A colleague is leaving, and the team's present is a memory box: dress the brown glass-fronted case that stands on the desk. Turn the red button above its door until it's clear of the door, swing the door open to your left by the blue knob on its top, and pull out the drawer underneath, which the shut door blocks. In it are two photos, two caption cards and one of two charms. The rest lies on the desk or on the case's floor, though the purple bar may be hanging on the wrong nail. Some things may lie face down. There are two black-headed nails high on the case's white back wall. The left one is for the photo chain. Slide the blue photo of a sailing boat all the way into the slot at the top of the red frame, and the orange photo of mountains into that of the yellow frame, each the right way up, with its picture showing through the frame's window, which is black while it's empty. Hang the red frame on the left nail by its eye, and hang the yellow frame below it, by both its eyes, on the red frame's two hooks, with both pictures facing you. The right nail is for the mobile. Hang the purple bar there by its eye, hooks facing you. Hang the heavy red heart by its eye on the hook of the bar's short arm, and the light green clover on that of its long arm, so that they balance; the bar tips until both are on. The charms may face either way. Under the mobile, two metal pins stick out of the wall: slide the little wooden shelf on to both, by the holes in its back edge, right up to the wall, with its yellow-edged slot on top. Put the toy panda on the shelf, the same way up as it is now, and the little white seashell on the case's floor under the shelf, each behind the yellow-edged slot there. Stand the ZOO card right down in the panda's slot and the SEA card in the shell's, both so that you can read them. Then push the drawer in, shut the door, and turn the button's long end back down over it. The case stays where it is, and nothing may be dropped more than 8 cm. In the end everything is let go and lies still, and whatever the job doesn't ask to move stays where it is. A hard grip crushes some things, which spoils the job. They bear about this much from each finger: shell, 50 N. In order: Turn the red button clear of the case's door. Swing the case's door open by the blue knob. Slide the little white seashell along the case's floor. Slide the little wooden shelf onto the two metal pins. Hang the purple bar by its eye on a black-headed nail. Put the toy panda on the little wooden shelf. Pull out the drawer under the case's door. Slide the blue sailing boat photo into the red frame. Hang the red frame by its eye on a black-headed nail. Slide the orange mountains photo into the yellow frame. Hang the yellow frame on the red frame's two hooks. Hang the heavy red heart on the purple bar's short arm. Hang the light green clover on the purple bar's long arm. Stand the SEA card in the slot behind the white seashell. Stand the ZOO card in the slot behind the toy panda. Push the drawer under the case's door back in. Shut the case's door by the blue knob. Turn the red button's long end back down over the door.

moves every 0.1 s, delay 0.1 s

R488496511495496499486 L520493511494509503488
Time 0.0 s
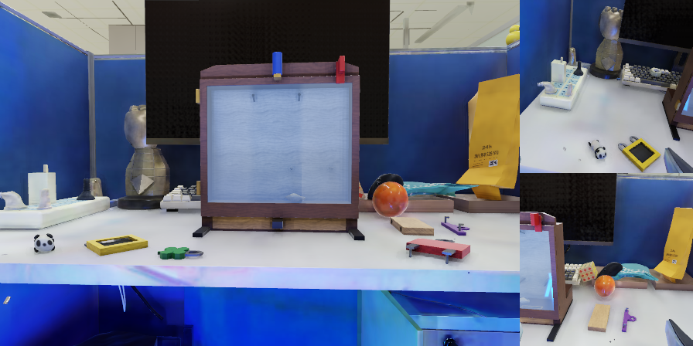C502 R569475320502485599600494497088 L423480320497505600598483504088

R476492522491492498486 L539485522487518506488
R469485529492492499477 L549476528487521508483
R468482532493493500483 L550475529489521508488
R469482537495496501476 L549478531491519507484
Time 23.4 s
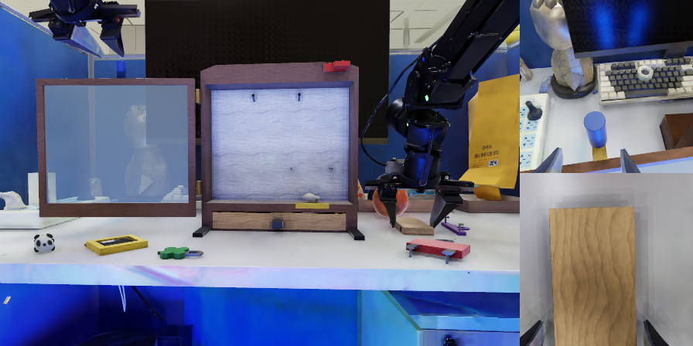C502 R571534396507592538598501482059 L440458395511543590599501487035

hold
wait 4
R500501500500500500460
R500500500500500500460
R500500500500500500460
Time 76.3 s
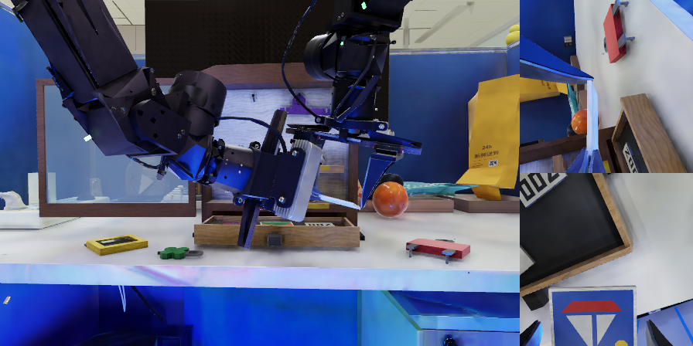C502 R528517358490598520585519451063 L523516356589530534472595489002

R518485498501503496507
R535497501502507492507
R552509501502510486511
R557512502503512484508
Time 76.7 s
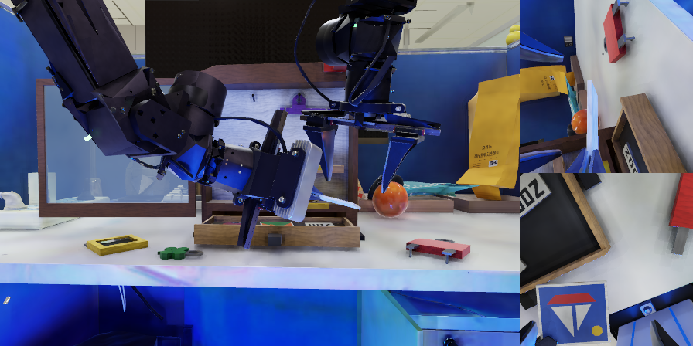C502 R539514357499598521582513445073 L523516356589530534472595489002

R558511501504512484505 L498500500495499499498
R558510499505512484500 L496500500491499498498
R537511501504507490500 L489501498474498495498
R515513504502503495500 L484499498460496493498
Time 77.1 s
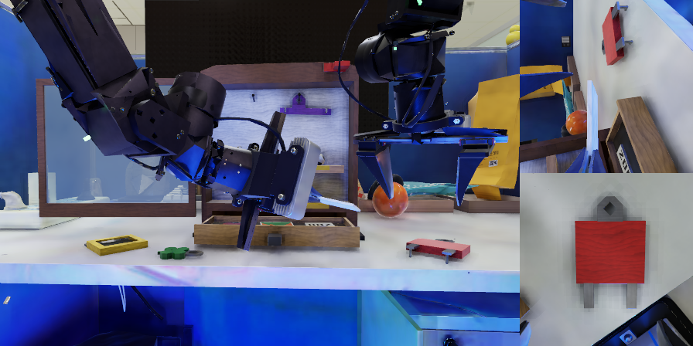C502 R559519356520595523575501434077 L522517356589533531474593476002

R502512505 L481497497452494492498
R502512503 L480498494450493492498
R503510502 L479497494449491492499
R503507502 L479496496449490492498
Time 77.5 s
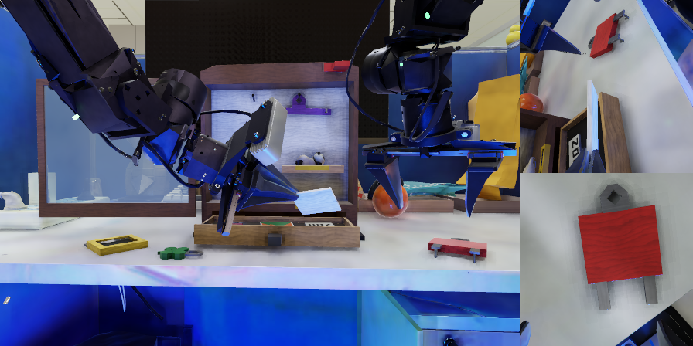C502 R559522357520595524575502434077 L514516356590539519488565425002

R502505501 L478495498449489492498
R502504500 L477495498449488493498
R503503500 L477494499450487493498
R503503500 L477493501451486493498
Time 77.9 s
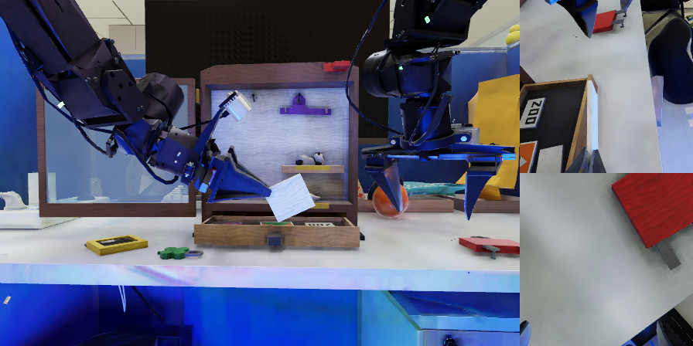C502 R559522357519595524575502434077 L505514357591539510507508401002

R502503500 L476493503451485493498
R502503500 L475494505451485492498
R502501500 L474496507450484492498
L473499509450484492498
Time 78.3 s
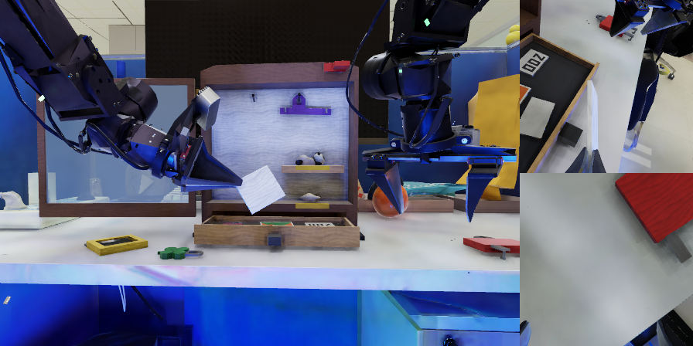C502 R560523357521595524575501433077 L495511361593536507526450417002

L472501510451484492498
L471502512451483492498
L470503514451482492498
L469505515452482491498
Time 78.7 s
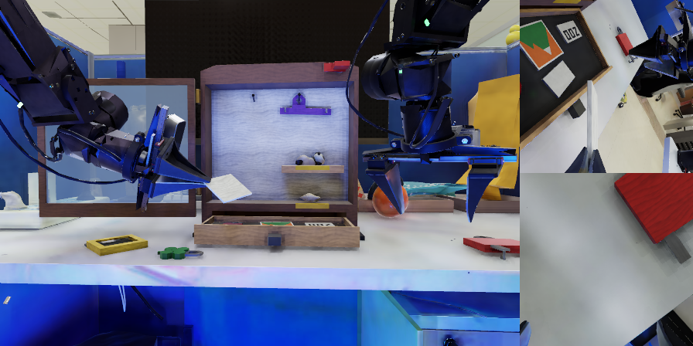C502 R560523357521595524575501433077 L483512367594532510534411468002

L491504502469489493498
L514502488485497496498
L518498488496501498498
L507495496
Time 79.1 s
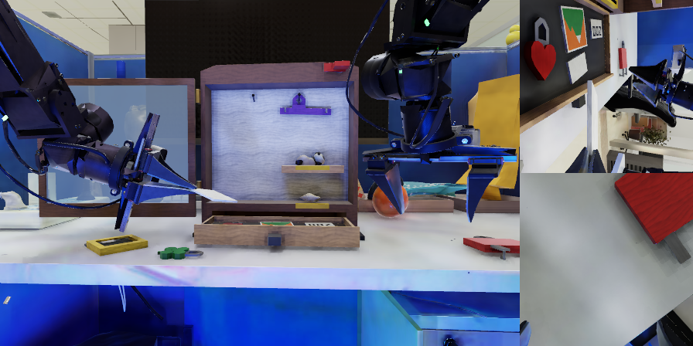C502 R560523357521595524575500433077 L484514366595530509530405497002

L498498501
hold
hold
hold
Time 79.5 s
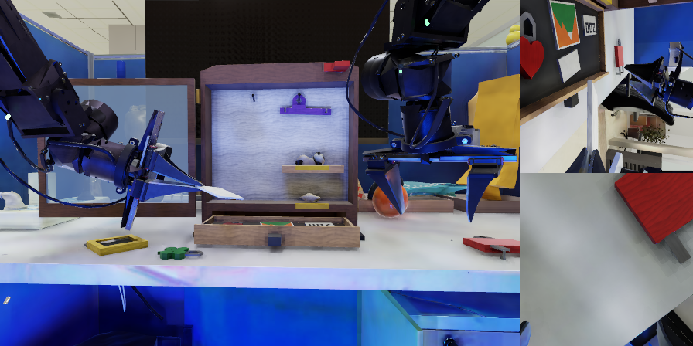C502 R560523357521595524575500433077 L483513366595530511530405496002

R517499502499489501500
R534498505497478501500
R543494506498471502500
R539493505500468502500
R536492502502466501500
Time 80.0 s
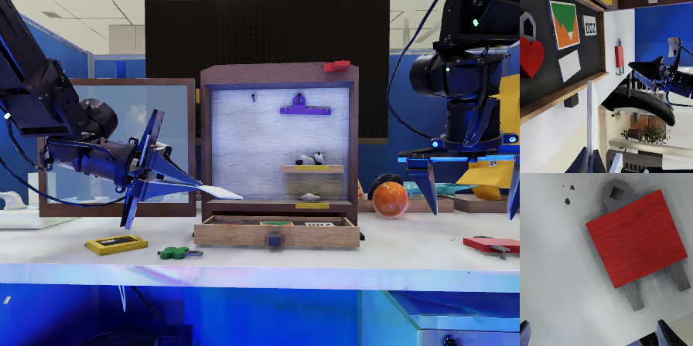C502 R577522358513596525590499457077 L483513366595530511530405497002

R536491502504466500500
R520499504504477500500
R504507505503488501500
R493507504501495502500
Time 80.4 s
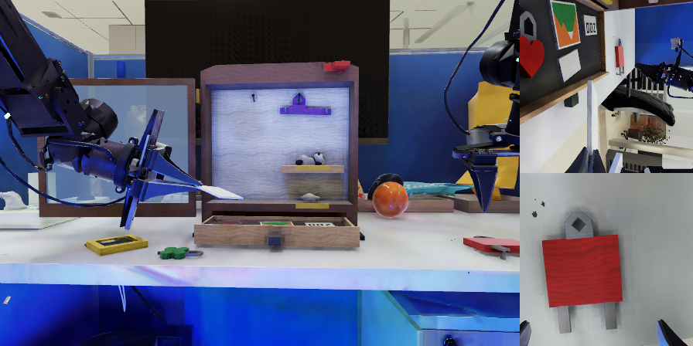C502 R587522358507595530599498484077 L483513366595530511530405497002

R495503503
R495500503
R496499503
R496499503
R497499502
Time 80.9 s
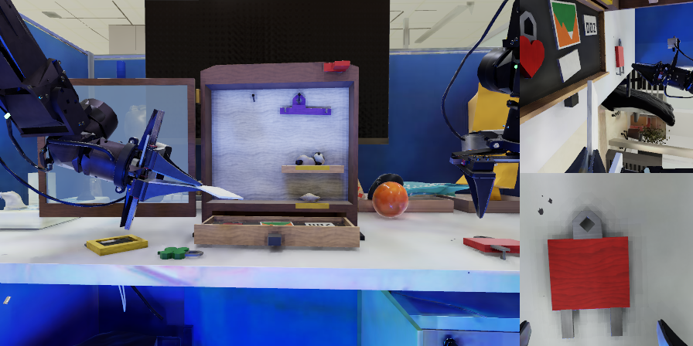C502 R587523358506595530599499485077 L483513366595530511530405497002

R498499501
hold
hold
hold
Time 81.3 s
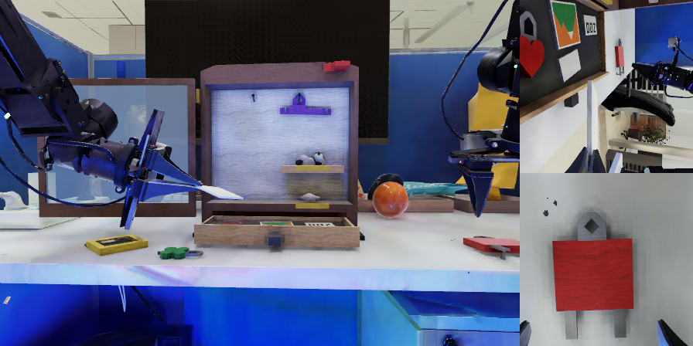C502 R586523358505595531599500486077 L483513366595530511530405497002

R499508502501500501500
R499516504
R500519503501500501500
R500516502
R500512503
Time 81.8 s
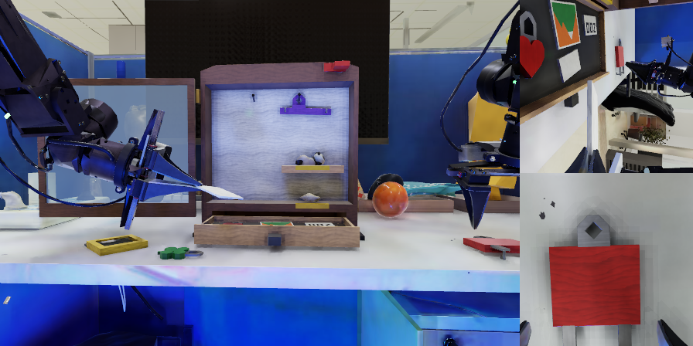C502 R586529360504595532599501486077 L483513366595530511530405497002

R500511502
R500510500
R500507500
R500507500
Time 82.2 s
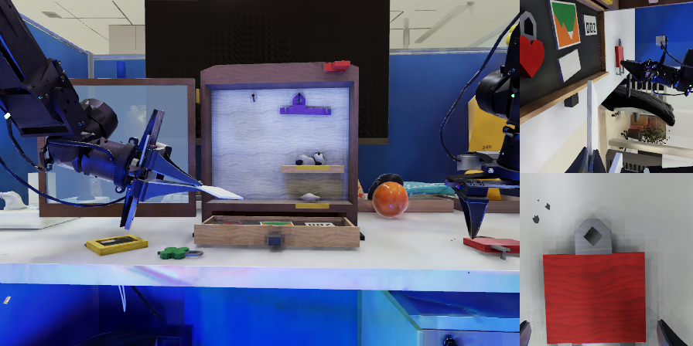C502 R586532360504594533599501486077 L483513366595530511530405497002

R500508500
R500509499
R500507499
R500504499
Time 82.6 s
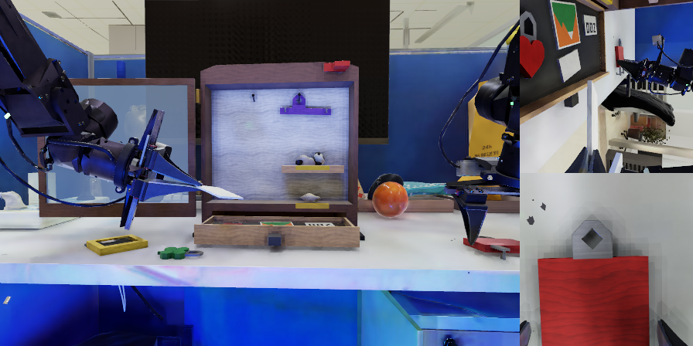C502 R586534361504594533599501486077 L483513366595530511530405497002

R500502499
R500502498
R500502498
R500502498
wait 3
R501501500500500500460
R501500500500500500460
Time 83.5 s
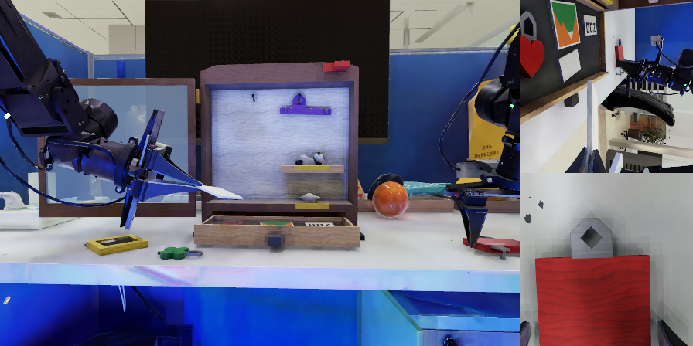C502 R586534360504595532599501486066 L483513366595530511530405497002

R500500500500499500460
R500500500500499500460
R500500500500500500460
hold
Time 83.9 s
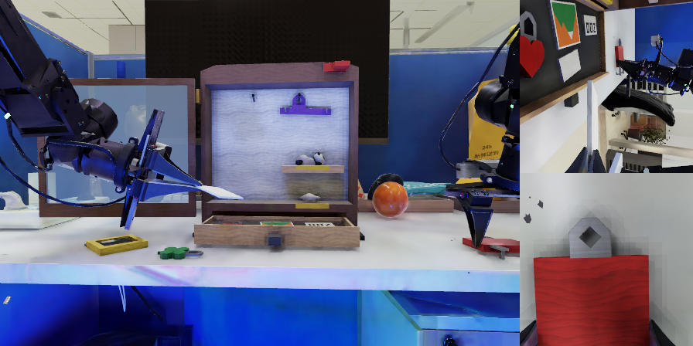C502 R586534360504595532599501486066 L483513366595530511530405497002

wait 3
R500485500
R500470500
R488466500502493499490
R475471501502486498490
R455484500502475496490
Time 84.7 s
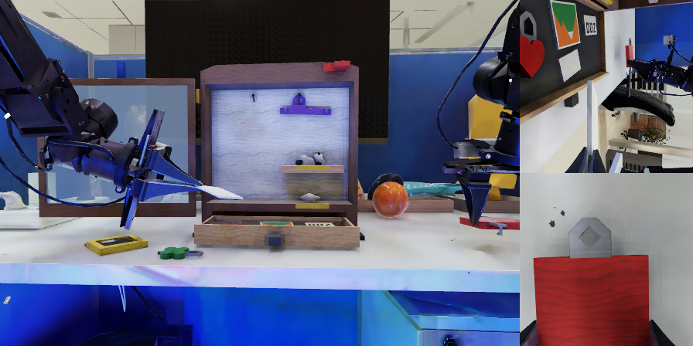C502 R582525361502594533600500493066 L483513366595530511530405497002

R442490500503468495490
R436493500505466496490
R437494500506467498490
R438493500506470501490
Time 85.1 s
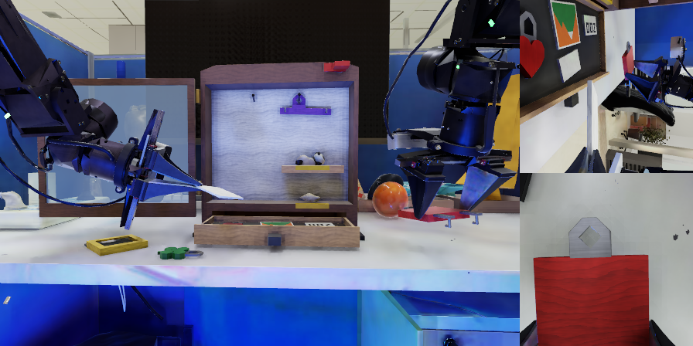C502 R558523360491593536594495535066 L483513366595530511530405497002

R437493498506472503490
R436493497506474507490
R435494497506475509490
R435494496504478512490
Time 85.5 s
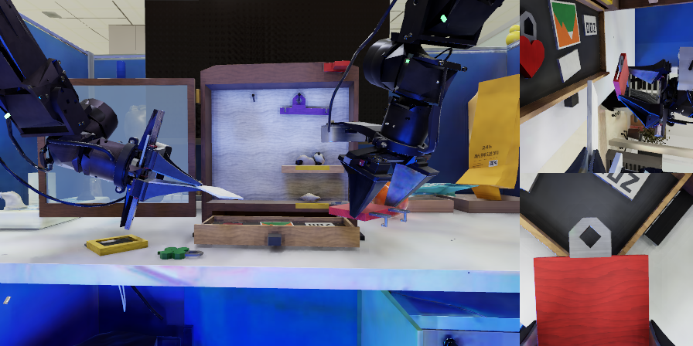C502 R534522359473590535577498564066 L483513366595530511530405497002

R434493495503480514490
R445493495502484514490
R455493495501488514490
R468493497500492511490
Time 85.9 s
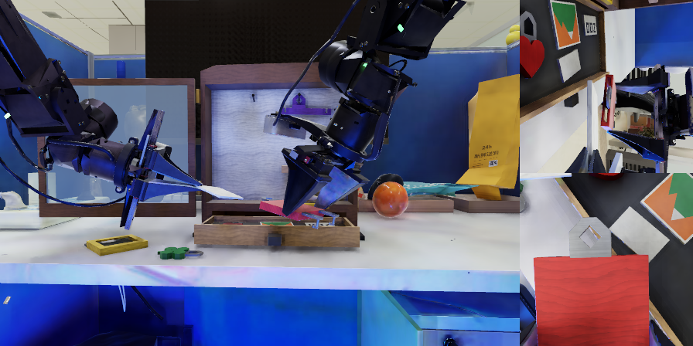C502 R513521356451583528561509579066 L483513366595530511530405497002

R474493499500494509490
R481493500500496506490
R486494500501497505490
R492495500501498503490
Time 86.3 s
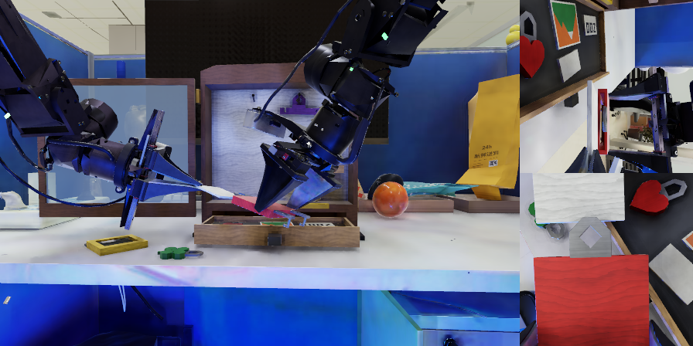C502 R506521356444579525555513582066 L483513366595530511530405497002

R495496501
R497497500
R497497500
R497496500
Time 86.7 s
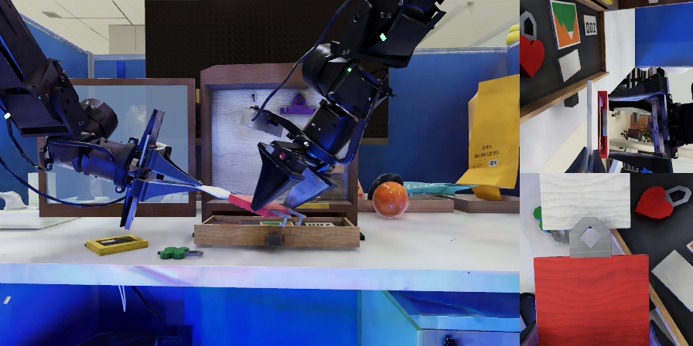C502 R506521356443579524554514583066 L483513366595530511530405497002

R497496501
R498497501
R499498500
hold
hold
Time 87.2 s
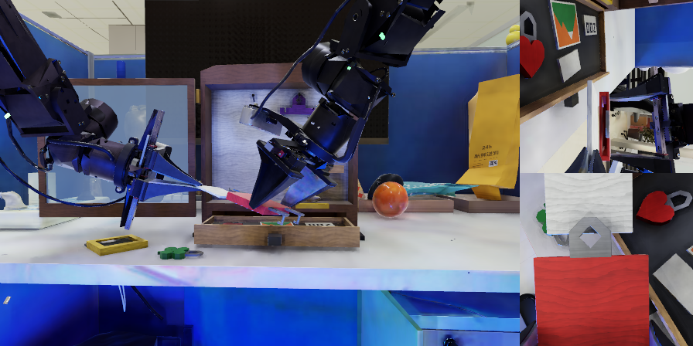C502 R505520356443578524554514583066 L483513366595530511530405497002

L503497499
L505495498501500500498
L507496497
L508498497
L505499498
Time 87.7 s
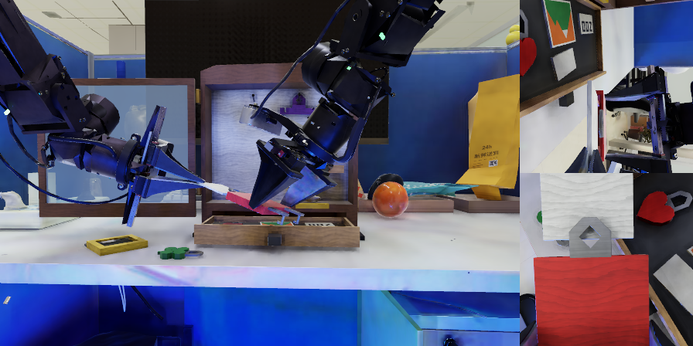C502 R505520356442578524554514583066 L485512365595530511530405496002

hold
hold
hold
hold
hold
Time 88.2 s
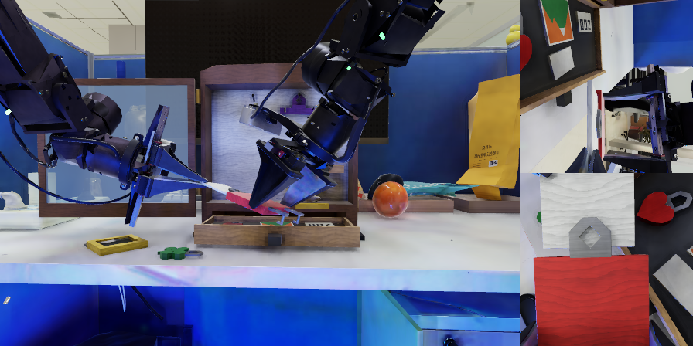C502 R505520356442578524554514583066 L485512365595530511530405496002

hold
hold
L503501499
L505502497
L507502496
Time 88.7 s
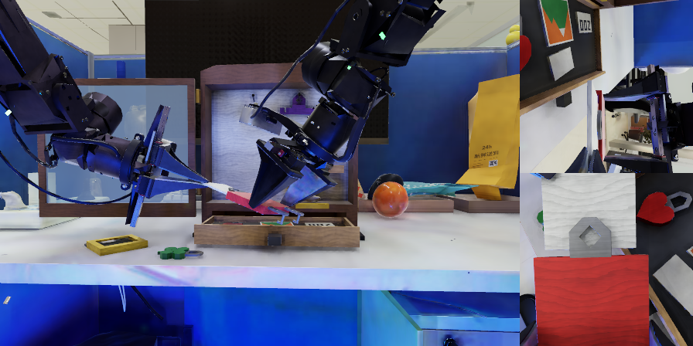C502 R505520356442578524554514583066 L486513364595530511530405496002

L504500498
L504500499
L504502498
L506502496
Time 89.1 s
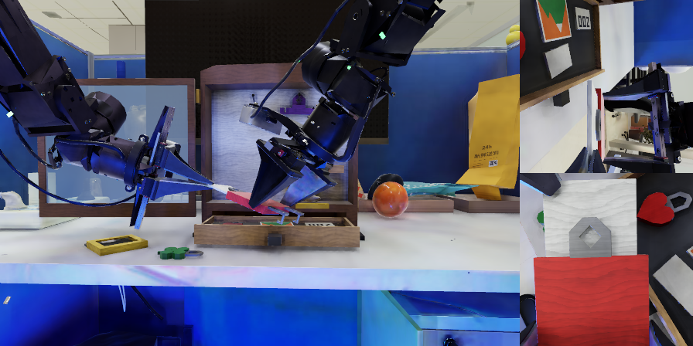C502 R505520356442578524554514583066 L488513363595530511530405496002

L506502496
L506502497
L506502497
L506502496
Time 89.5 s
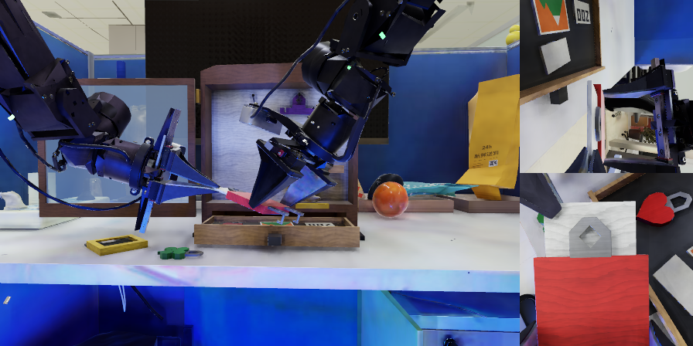C502 R505520356442578524554514583066 L490514362595530511530405496002

L506502496
L506502497
L506502497
L505502497
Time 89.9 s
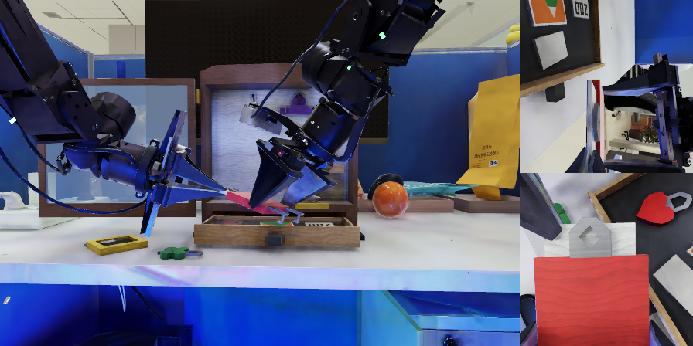C502 R505520356442578524554514583066 L493515360595530511530405496002

L503501499
hold
hold
hold
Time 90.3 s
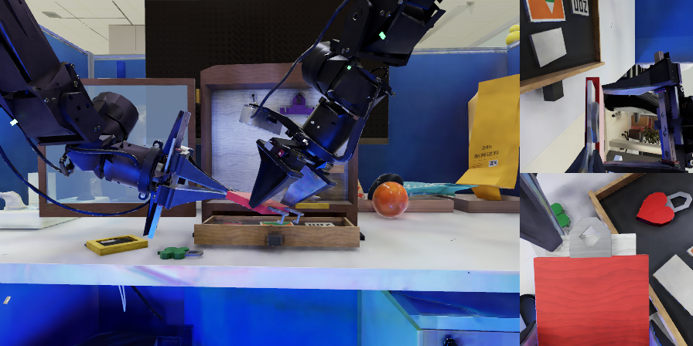C502 R505520356442578524554514583066 L494515359595530511530405496002

L500500501500499500514
L500500501500499500514
L500500500500500500510
hold
hold
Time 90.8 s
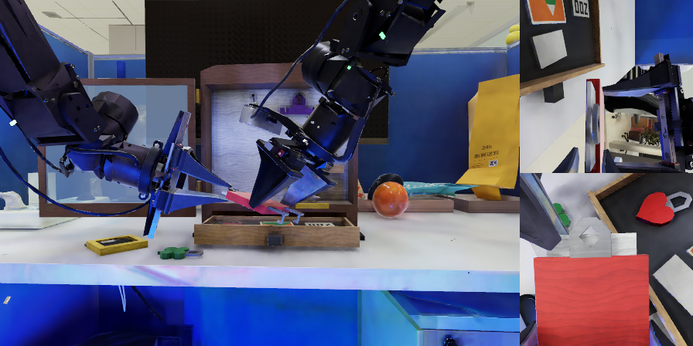C502 R505520356442578524554514583066 L493515360595530512530405496015

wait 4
L492497499
L483495498
L474493497
L469493495
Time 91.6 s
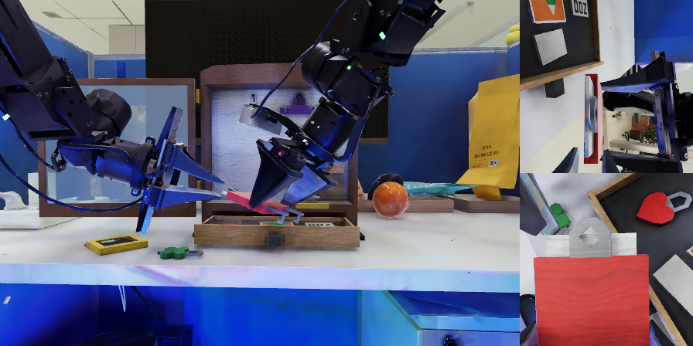C502 R505520356442578524554514583066 L488513359595530512531405496015

L470491500502498498514
L471489506504496496514
L477484514508493493536
L481480519511491490530
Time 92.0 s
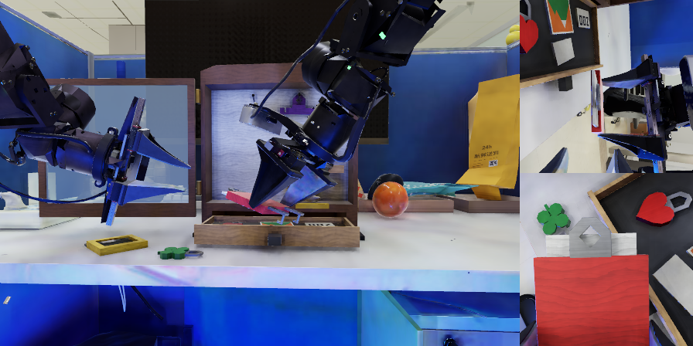C502 R505520356442578524554514583066 L477509362595525519527404493041

R498499501499501502490 L483475518512491489536
R496498502499502503490 L482471514512492488522
R479487512496509519490 L480470506512493488510
R463477521493515533490 L480468501513494489500
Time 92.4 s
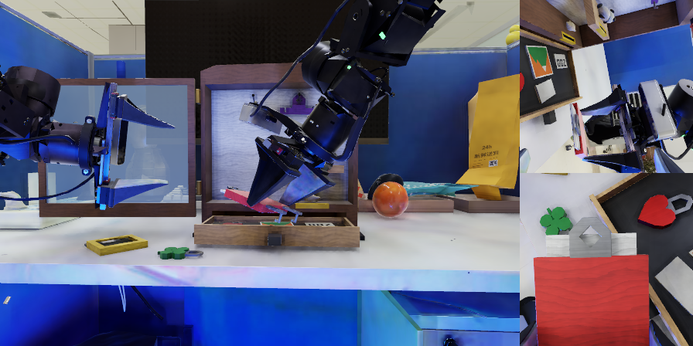C502 R502518357437574525556520580066 L470499367594507533515403480076

R458468525488515542490 L495479501508497493500
R461463524484513545490 L508490504503499497500
R467460520480508544490 L512499505
R473460517478504543490 L509502506
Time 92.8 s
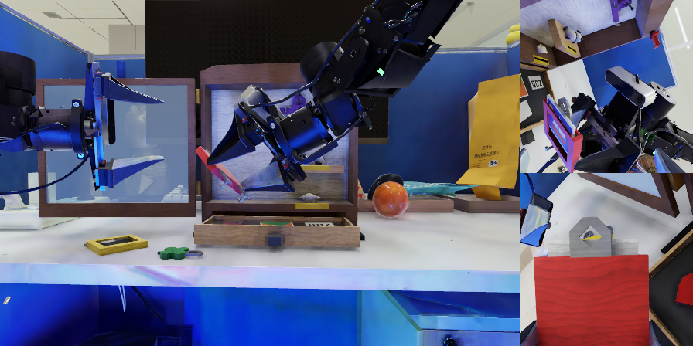C502 R487507365411536528545563563066 L471493368594499534509404472076

R480464512476499539490 L504503506
R486468509476496535490 L502504506
R493476505480494527490 L501504504
R497484503484494521490 L500504503
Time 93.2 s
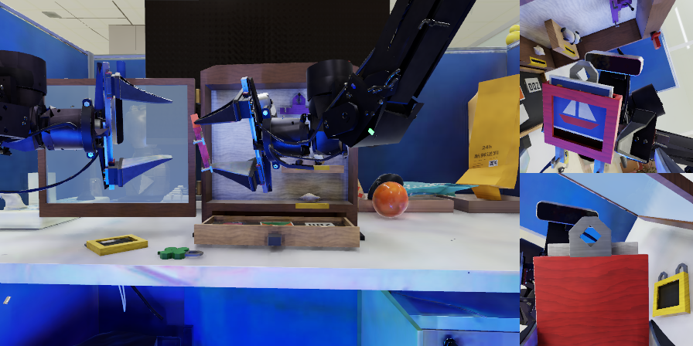C502 R481497368402501519508591540066 L472493369594499534509404472076

R500490503488495514490 L499503503
R501493504491497510490 L499503503
R502495503494499507490 L499503503
R502497503496500505490 L499502502
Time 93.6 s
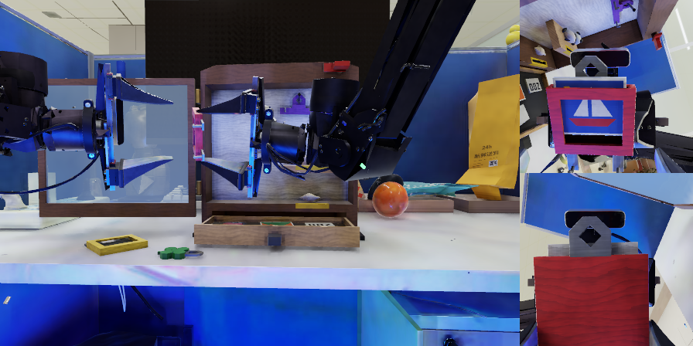C502 R480495368401489513493596528066 L472494369594499535509404473076

R502498504499501503490
R501499504
R501499504
R502500504
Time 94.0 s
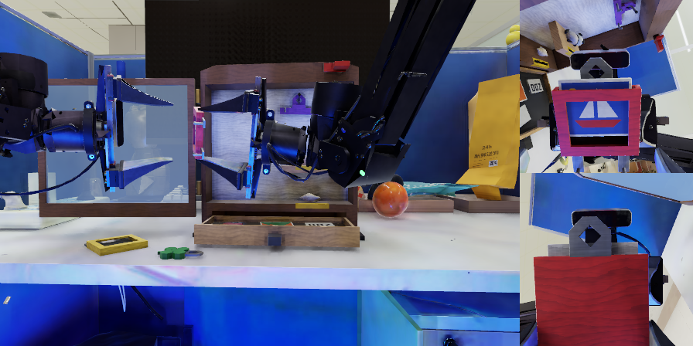C502 R480494368402487512491596526066 L472494369593499536509404474076

R501500504
R501499504
R501499504
R501500503
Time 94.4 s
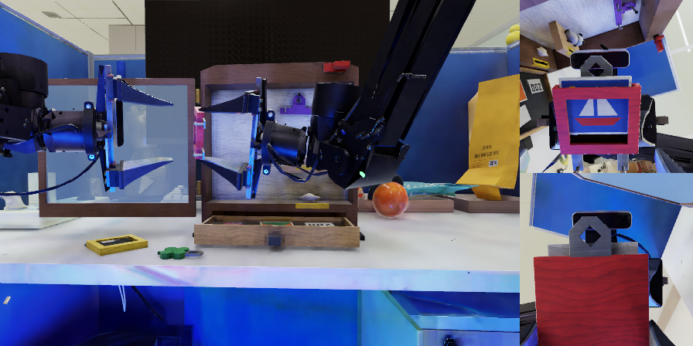C502 R481494368402487513491596527066 L472494369593499536509404474076

hold
hold
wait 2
L508499503
L514499505
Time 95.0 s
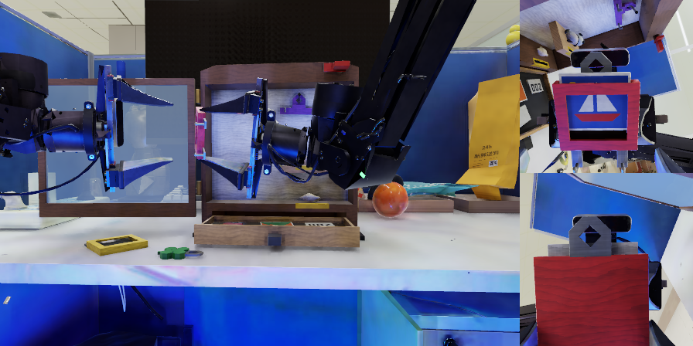C502 R481494369402487514491596527066 L473494370593499536510404474076

L514499504
L511500504
L510500505500500499500
L509500504
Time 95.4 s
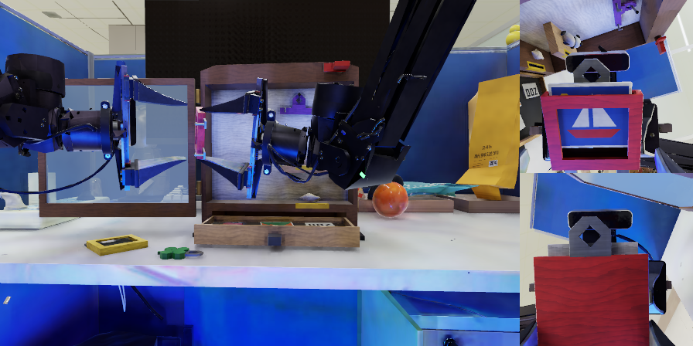C502 R481494369402487514491596527066 L478494371593499536509404473076

L506499502
L505497502
L506498503
L508499503
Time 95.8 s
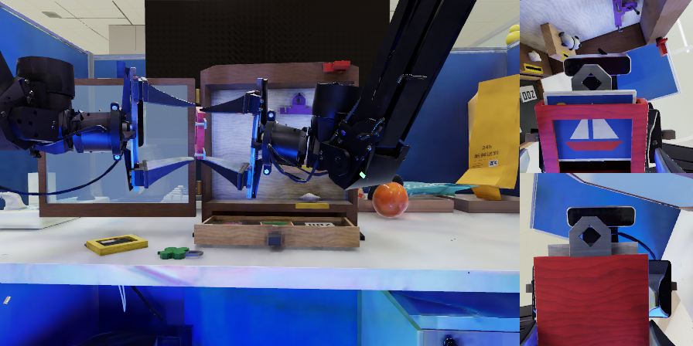C502 R481494369402487514491596527066 L480493372593498536509404473076

L507500502
L504500501
hold
hold
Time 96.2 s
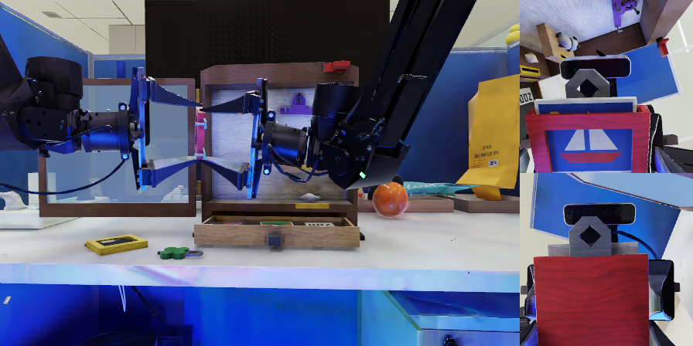C502 R481494369402487514491596527066 L482493373593498535509404473076

hold
L500500501500500500460
L500500500500500500460
L500501500500500500460
L500500500500500500460
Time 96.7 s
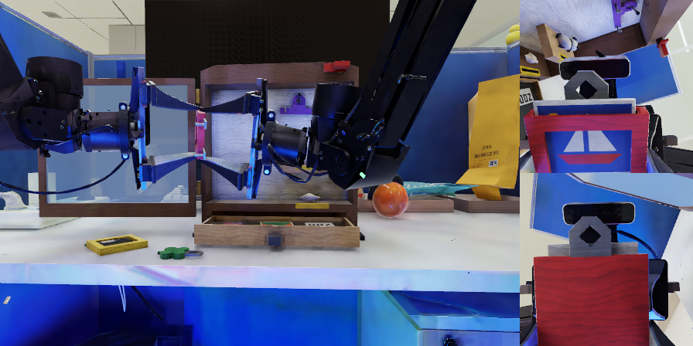C502 R481494369402487514491596527066 L482493373593498535509404473065

L500500500500500500460
hold
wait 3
R500499499500500500514
R500499499500500500511
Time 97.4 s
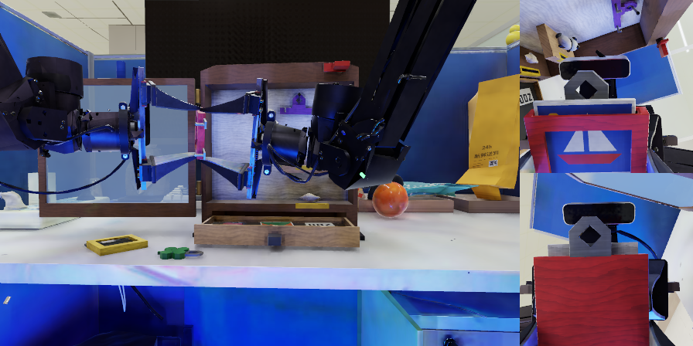C502 R481494369402487514491596527067 L482493373593498535509404473065

R500500500500500500509
hold
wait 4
R511502498
R522504497
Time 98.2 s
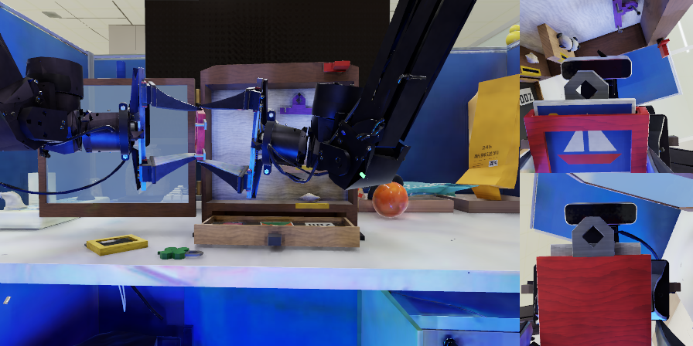C502 R481495368402487514491596526076 L482494373593499536509404473065

R537500492513506496500
R547495487526514492500
R552492482535518488500
R554494484537520486500
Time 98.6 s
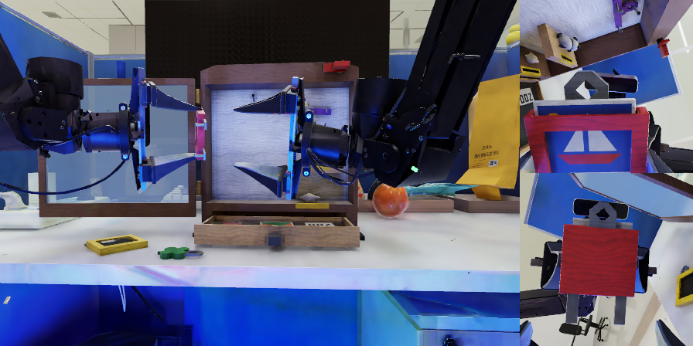C502 R499495364404491526505588548076 L482494373593499536509404473065

R555496484535520484500 L504499503504496502490
R555498483532521483500 L509498506507492503490
R555498483529521481500 L519494514518481509490
R555498483526520481500 L525490522527471515490
